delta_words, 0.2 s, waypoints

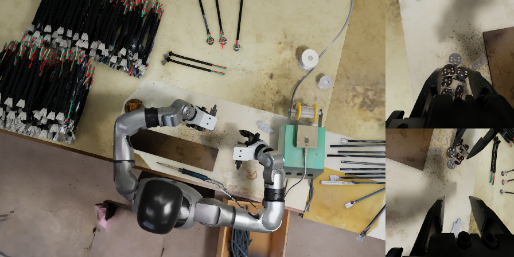R 158 1365 112, -48 75 46, 5 -49 87, 39. L 39 1407 168, 47 87 -18, -44 5 -90, 41. Camera 1452, 0 99 10, 100 0 0

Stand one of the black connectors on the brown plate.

R right 0 close 1 L right 11 down 20 near 7 tipnear 1 tipleft 1 close 1
